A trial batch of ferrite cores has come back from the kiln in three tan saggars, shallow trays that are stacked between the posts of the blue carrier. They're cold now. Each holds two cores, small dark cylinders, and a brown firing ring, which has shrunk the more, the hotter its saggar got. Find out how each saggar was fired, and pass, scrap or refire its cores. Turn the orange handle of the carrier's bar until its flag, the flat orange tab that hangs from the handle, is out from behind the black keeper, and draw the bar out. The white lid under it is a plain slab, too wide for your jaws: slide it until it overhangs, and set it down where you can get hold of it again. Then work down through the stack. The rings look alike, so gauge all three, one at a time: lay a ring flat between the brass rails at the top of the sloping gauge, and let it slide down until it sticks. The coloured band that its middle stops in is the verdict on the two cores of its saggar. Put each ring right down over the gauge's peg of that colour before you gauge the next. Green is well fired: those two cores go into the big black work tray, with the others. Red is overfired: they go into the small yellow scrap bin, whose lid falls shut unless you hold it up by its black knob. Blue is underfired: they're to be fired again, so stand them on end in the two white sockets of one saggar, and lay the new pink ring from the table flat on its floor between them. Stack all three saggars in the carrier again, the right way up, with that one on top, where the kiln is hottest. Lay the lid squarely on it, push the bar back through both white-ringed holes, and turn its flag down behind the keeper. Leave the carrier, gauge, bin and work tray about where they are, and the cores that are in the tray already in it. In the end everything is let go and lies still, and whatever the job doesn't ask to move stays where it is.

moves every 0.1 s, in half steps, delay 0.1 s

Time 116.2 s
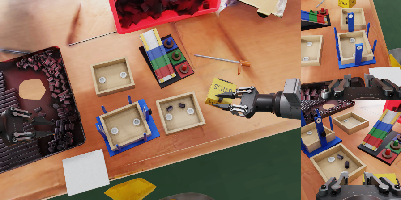C570 R544691318433570524535501594028e663601251 L435669290562577516525500403026e398578195

R422558502491494466494e432582592
R456556508495498482500e452560555
R470538510
R493524508
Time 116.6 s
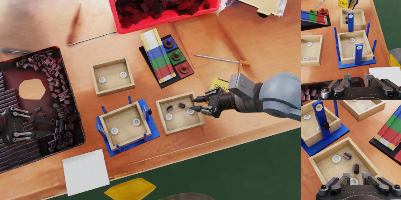C570 R532699318443580520532499595023e654613266 L435669290562577516525500403026e398578195

R498512501
R502504501
hold
R502504499
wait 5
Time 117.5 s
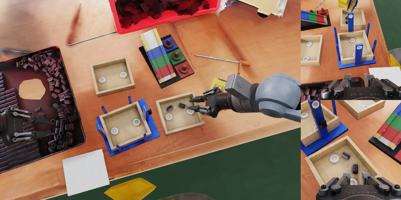C570 R532701318443580520532499595023e652615267 L435669290562577516525500403026e398578195

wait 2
R488518505
R476536510
R473540506
R481532509
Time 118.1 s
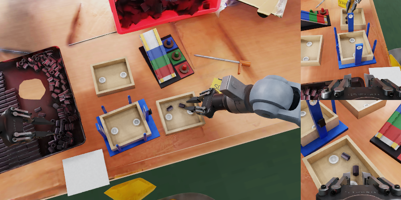C570 R528706320443580520532499595023e650617269 L435669290562577516525500403026e398578195

R490516505500500500477e487498517
R497506503500500500477e495490511
R501498504500500500486
R501498504500500500488
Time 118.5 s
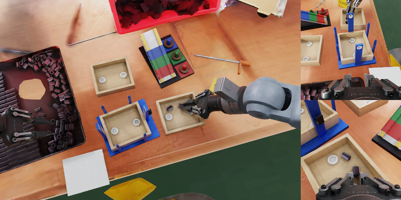C570 R527708320443580520532499595012e648617271 L435669290562577516525500403026e398578195

R499498502500500500488
R499498502500500500488
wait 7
R498482499507492498490
R498464499512484495490
R496462499526468491490
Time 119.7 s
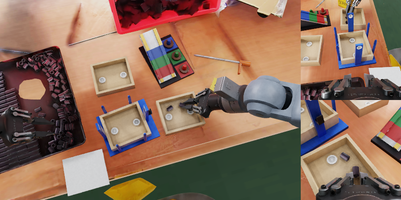C570 R527705321444580520527495596013e648616272 L435669290562577516525500403026e398578195

R497472497538456486490
R494480492536454486490
R490480491534456485490
R490482493534456485490
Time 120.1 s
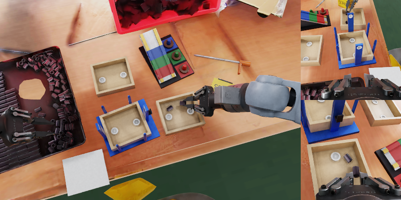C570 R527701321446581524494468595013e648611274 L435669290562577516525500403026e398578195

R485482487531456486490
R487486488531458486490
R485488487531458486490
R482490482532456485490
